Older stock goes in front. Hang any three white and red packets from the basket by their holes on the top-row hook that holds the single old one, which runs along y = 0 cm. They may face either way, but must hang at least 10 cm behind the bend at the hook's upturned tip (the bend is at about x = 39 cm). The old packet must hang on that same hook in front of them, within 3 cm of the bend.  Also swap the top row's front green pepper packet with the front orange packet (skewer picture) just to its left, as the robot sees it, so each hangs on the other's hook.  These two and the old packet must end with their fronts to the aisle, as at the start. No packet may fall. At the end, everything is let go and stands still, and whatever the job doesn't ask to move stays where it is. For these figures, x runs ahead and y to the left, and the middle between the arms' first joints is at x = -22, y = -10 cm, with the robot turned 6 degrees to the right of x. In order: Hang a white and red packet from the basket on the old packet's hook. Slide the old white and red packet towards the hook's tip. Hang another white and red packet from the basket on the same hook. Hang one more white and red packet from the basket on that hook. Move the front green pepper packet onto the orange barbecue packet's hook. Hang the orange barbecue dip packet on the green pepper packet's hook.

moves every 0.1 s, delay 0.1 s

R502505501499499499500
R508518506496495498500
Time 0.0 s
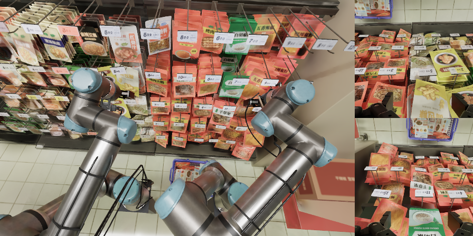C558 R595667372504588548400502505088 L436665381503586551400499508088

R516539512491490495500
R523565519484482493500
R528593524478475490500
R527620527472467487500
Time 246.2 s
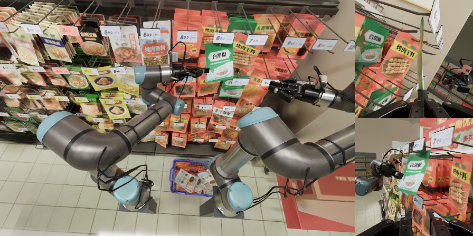C558 R604643383412517545546500589026 L538641403597510522524454414001

L499500507
L499501506
L499502505
L500502506
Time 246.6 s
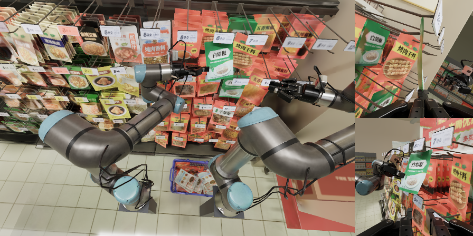C558 R604643383412517545546500589026 L538640405597510522524454414001

L500502505
L500502505
L500502505
L500502504
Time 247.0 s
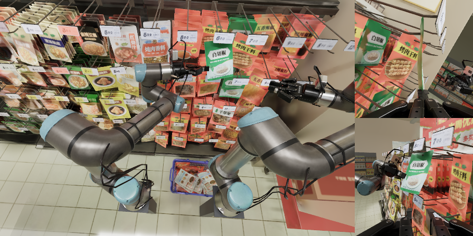C558 R604643383412517545546500589026 L538641406597510522524454414001

L500502503
L500501503499500500500
L500502504
L500502504
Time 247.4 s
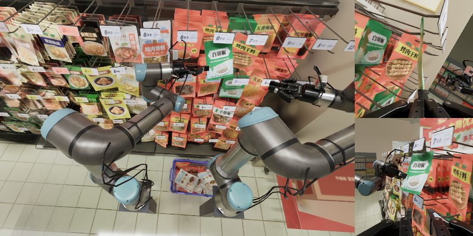C558 R604643383412517545546500589026 L538641407597510522524454414001

L500502504
L500502504
L500501503
L500501502
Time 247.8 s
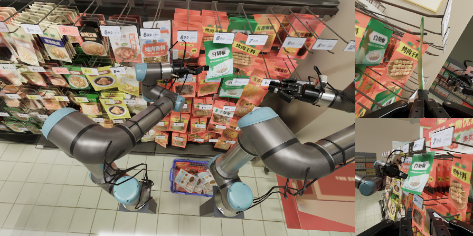C558 R604643383412517545546500589026 L538642408597510522524453415001

hold
hold
hold
hold
R499501505499500501474 L500501502499499500500
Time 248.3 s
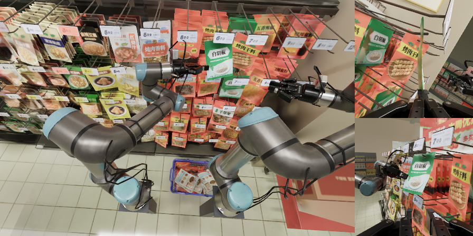C558 R604643383412517545546500589026 L538642408597510522524453415001

R497501511499501502474 L500501504
R495502517498502502474 L501502506498499499500
R494502521498503503490 L501502508
R494502523498504503482 L501502508498499499500
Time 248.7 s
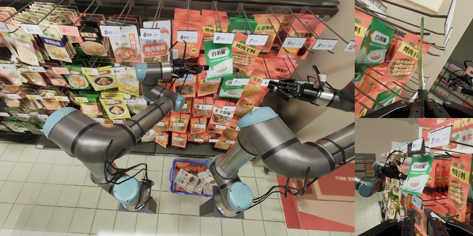C558 R604643386413516546547501588002 L538642409597510522524452416001

R494503523498504504500 L501502509498499499500
R495503520498503504500 L501502507
R494503520498503504500 L501502508
R494503521498503504500 L501502510499499500500
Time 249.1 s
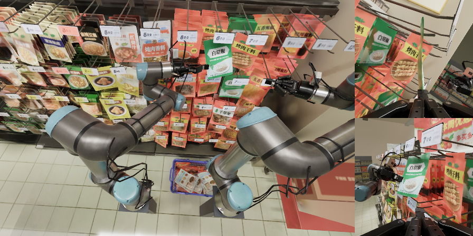C558 R602644391414514548549504587000 L538643411597510523524451416001

R494503522498504504500 L501502511
R493503523498504504500 L501502512
R493503524498504504500 L501501513499499501500
R493503524498504504500 L501502513
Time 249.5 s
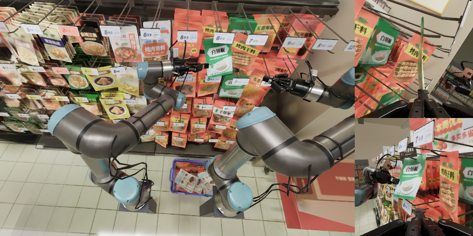C558 R601644396415512551552507585000 L539643414597510523525450417001

R494502520498503504500 L501502511
R494502520498503504500 L501502513501498501500
R494502520498503504500 L500503514502498502500
R494503522498504504500 L500503516503498502500
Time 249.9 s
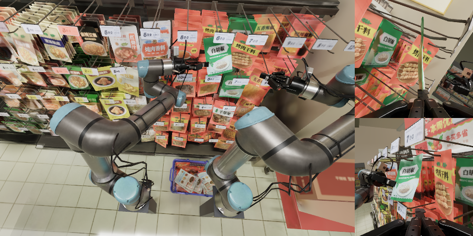C558 R599645401416511553554510584000 L539643416596511524526450417001

R494503523498504504500 L499503517504499502500
R493503524498504504500 L499503518505499503500
R493503524498504504500 L499503519505499503500
R494503520498503503500 L499503516504499503500
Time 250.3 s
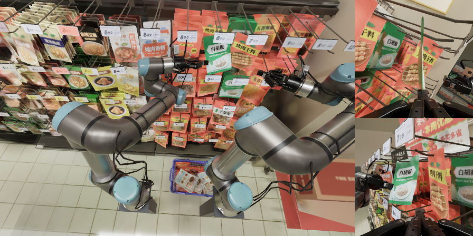C558 R598645407417509556556513582000 L539644420596512525528454416001

R494503520498503503500 L499503513505499503500
R495503519498503503500 L498503511505499503500
R495503519498503503500 L498502509506500502500
R495502518498503503500 L498502507506500502499
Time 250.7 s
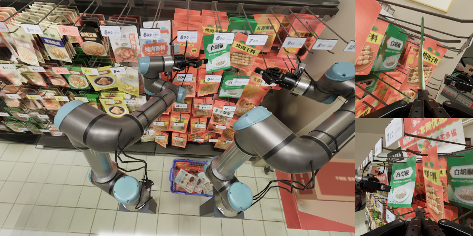C558 R596646412419508558558515580000 L538645423596513527530458414001

R495502517498503503500 L498502506506500502499
R496502515498502503500 L498502505506500502499
R496502514499502503500 L498502505505500502499
R497502512499502503500 L498501504505500502499
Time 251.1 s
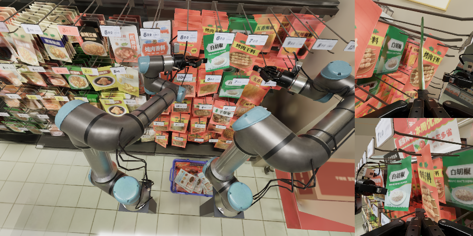C558 R595646416420507559560518578000 L538645425595513527530463412001

R497502511499502502500 L499501504504499502499
R497501510 L499501504504499502499
R497501509499502502500 L499501504504499501499
R498502509 L499501503503500501499
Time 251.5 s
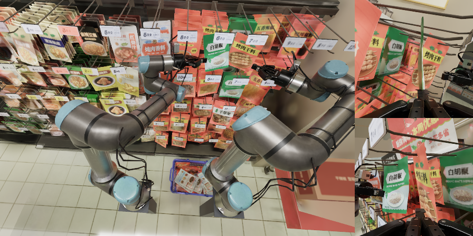C558 R594646418421506561561519577000 L538646426595514528531466411001

R498502507 L499500502
R499502504 L498501500505500502499
R499501503 L498501499507500502500
L497501498509500503500
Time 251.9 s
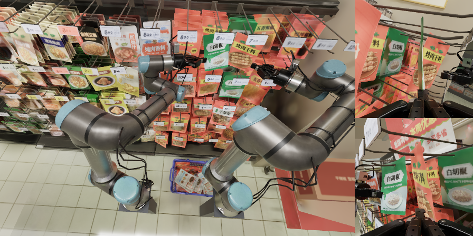C558 R594646420421505562561520577000 L537646426595514528531469410001

L497501497510500503500
L497501496510500503500
L498501496510500503500
L498501495509501502500
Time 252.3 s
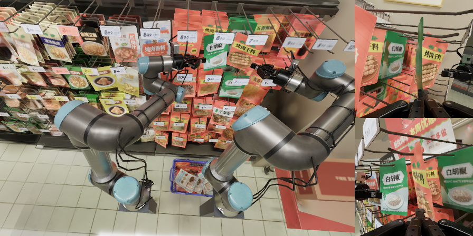C558 R594647420421505562561520576000 L537646426595514530532476408001

L498501495508501502500
L498501495508501502500
L498502495508501502499
L498502495508501503499
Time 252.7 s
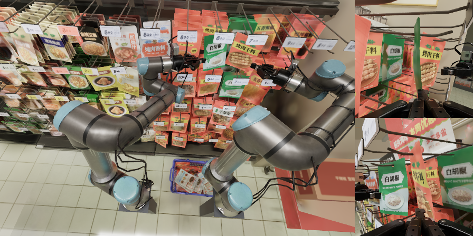C558 R594647420421505561561521576000 L536646425594513530532484407002

L498502495508501503499
L498502495507501503499
L498502495507501503498
L498502496505500502498
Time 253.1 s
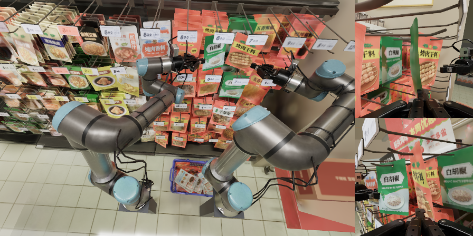C558 R594647420421505561561521576000 L535646425594513531532492406003

L499502497503500501498
L500502498
L500502498
L500501498
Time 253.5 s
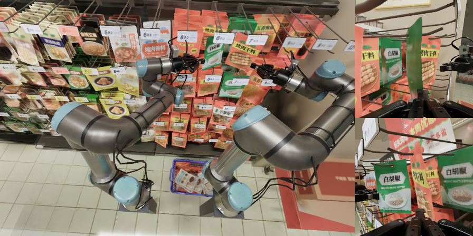C558 R594647420421505561561521576000 L535646424594513531532494406002

L500501498
L500501498
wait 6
L501501499500501500522
L501501499500501500522
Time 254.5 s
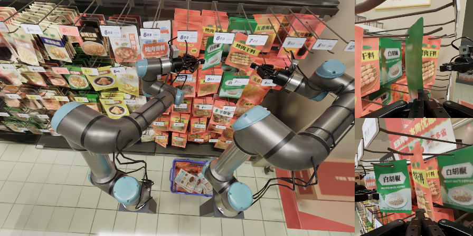C558 R594647420421505561561521576000 L535646424594513531532494406002

L501501499500501500522
L501501499500500501522
L500501500500500501512
hold
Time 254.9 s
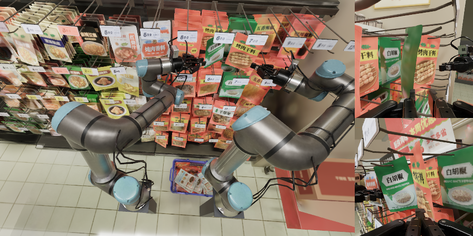C558 R594647420421505561561521576000 L535646424594513531532494405024

hold
L500498499
L500498499
hold
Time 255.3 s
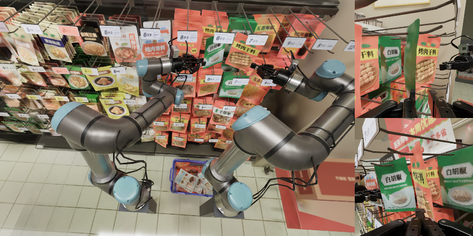C558 R594647420421505561561521576000 L535647424594514531532494405024

hold
hold
hold
hold
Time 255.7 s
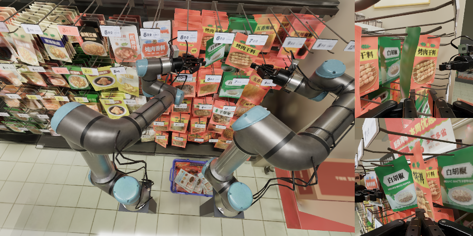C558 R594647420421505561561521576000 L535646424594513531532495405024

L500500505
L500500509
R500500506 L500500512
R501500512 L500502515
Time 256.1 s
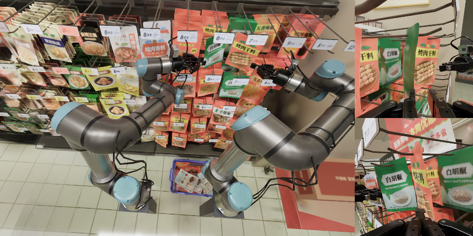C558 R594647420421505561561521576000 L535646425594513531532495405024

R501500513 L500503514
R501501518 L501503514
R501501520 L501503515
R501501518 L501503513
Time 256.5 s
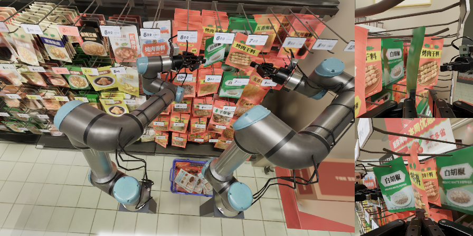C558 R594646423421505562561520576000 L535646428594513531532495405024

R501501518 L494502508
R501501518 L488502503
R501501518 L483502498
R501500515 L484502497
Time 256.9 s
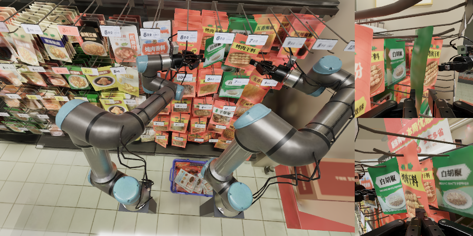C558 R594647427421505562561520576000 L534646430594513531532495405024

R504500506500500500526 L483501494
R508500498500500500526 L484500493
R511500490500500500526 L484500492500499500500
R513500485500500500526 L484500491
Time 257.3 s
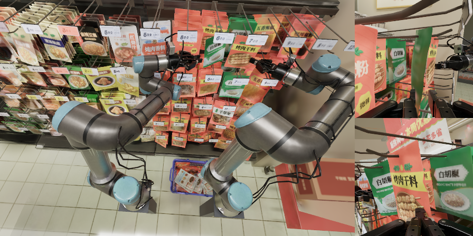C558 R595646429421505562561520576007 L530646428594513531532495405024

R514500483500500500518 L485500490
R514500483 L487500487500497500500
R513499484 L490501483500496500500
R512499484 L492501480500495500500
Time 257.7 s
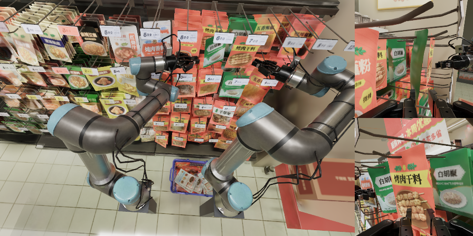C558 R599646425421505562561520576026 L527646425594513532533495406024

R511499485 L494502478500495500500
R511499485 L495502477500495500500
R510500486 L495502478500495500500
R510500487 L496502479500495500500
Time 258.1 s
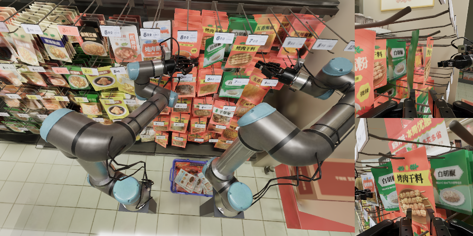C558 R602646421421505562561520576026 L525646420592513536537495407024

R507500490 L497502484500496500500
R507500491 L497502485500496500500
R506500492 L497502486500496500500
R506500492 L497501487500497500500
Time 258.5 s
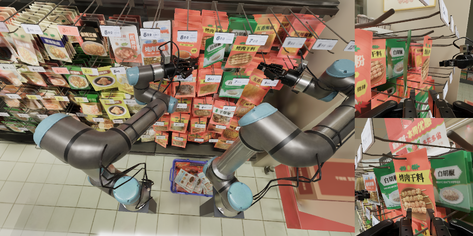C558 R603646419421505562561520576026 L525646416591513539540495409024

R506500492 L497501487500497500500
R505500492 L498501488
R505499493 L498501489500497500500
R504499494 L498502490
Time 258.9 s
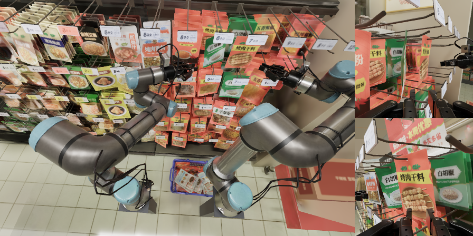C558 R605646417421505562561520576026 L524646413590513542543495410024

R504500494 L498502490
R504500495 L498502491499498500500
R503500495 L499501492
R503500496 L499501493499498500500
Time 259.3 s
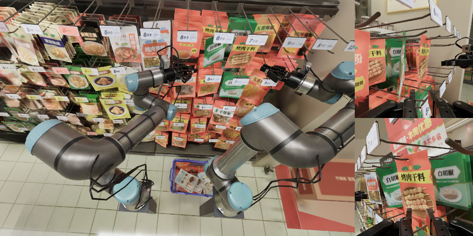C558 R606646415421505562561520576026 L523646411589513543544495410024

R503500496 L499501494
R502500496 L499502495
R502500497 L499502495
R502500497 L499502495500499500500
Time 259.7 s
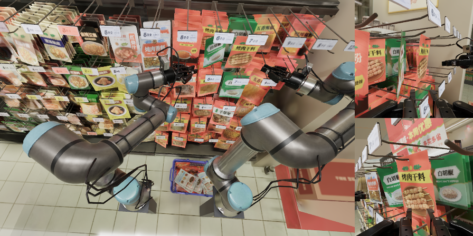C558 R607646415421505562561520576026 L523646409589513544545494411024

R502500497 L499502496
R502500497 L499501496
R502500497 L499501496500498500500
R501500497 L499501496
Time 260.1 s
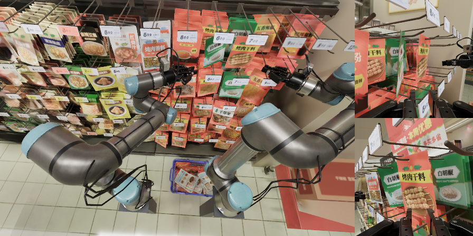C558 R607646414421505562561520576026 L523646408588513545546495411024

R501500497 L499501496
R501500498 L499501496
R502500498 L499501496
R502500498 L499501496
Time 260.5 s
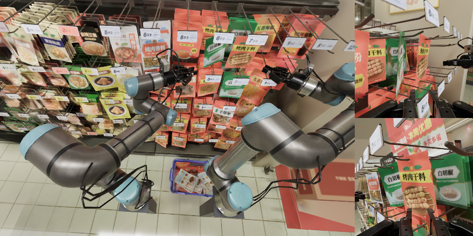C558 R608646413421505562561520576026 L523646407588513546547495412024

R501500498 L500502497
L500502498
L500502499
hold
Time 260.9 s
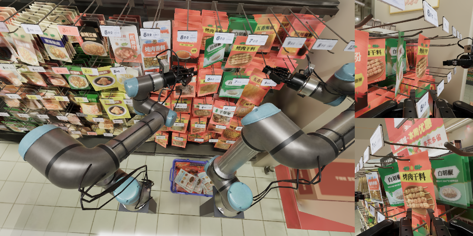C558 R608646413421505562561520576026 L523646407588513546547495412024

hold
L504501504500496500477
L507501509501493500477
L511501514501490501477
L513501517502488501490
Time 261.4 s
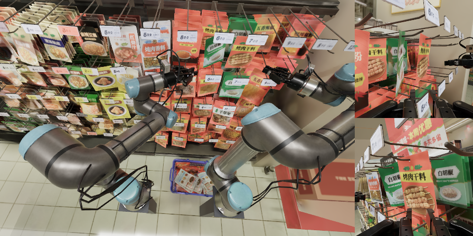C558 R608646413421505562561520576026 L524647408586513549550495414013

L514501518502488501487
L514501518502488500500
L514502519502487500500
L515502520501487500500
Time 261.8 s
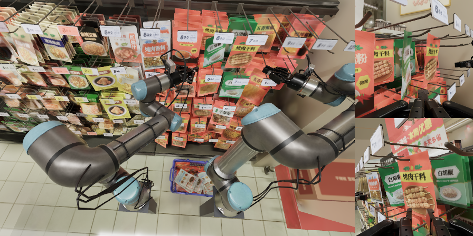C558 R608646413421505562561520576026 L527647411581512557558497418000

L515502520501487501500
L515502520501487501500
L515502520502488501500
L515502520502488501500
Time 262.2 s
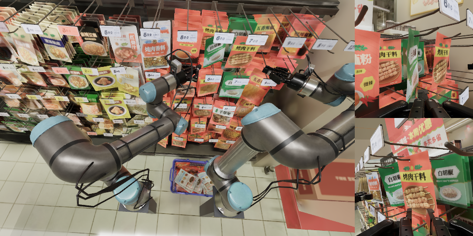C558 R608646413421505562561520576026 L531647417574512567567498426000

L515502521502488501500
L515502521502488500500
L514501521502488500500
L512501517501490500500
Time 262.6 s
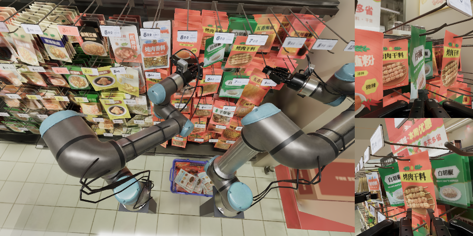C558 R608646413421505562561520576026 L534647422566511574574499433000

L509501518501493500500
L507501520500495500500
L505501519500497500500
L504501521
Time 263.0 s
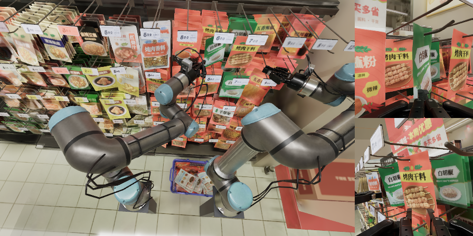C558 R608646413421505562561520576026 L536647426562510578578500438000

L502501523
L502501521
L502501522
L502501523
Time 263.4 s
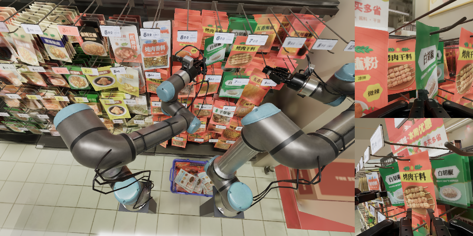C558 R608646413421505562561520576026 L537647430561510578579500438000

L501501522
L498501511500500501526
L495500501500500501526
L493500491500500501526
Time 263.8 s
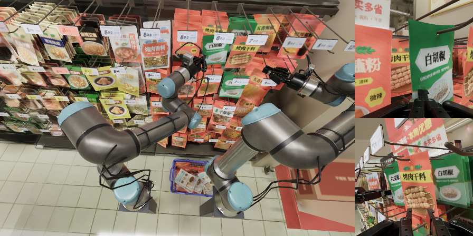C558 R608646413421505562561520576026 L537647434561510578579500438000

L491500485500500501526
L490498481500500500516
L491499482
L490499481
